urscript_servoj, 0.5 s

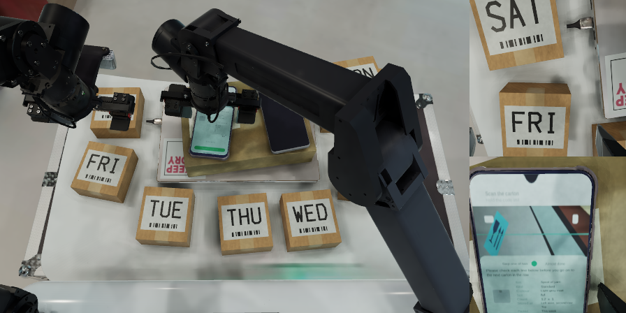R joints 45 139 123 -66 9 52, 371 39 92, 17 -2 -99, -12 -99 -1, 87. L joints -12 94 67 -50 -2 -5, 332 238 141, 19 -3 -98, -12 -99 1, 87. Camera 3 -1 704, 42 0 -91, 0 -100 0
servoj([0.7873, 2.4219, 2.1440, -1.1451, 0.1643, 0.9068]) # right
rq_move(1) # right
servoj([-0.2121, 1.6348, 1.1778, -0.8757, -0.0393, -0.0817]) # left
rq_move(3) # left

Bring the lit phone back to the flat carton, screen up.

servoj([0.7948, 2.3138, 2.2112, -1.3166, 0.1657, 0.9127]) # right
rq_move(0) # right
rq_move(1) # left
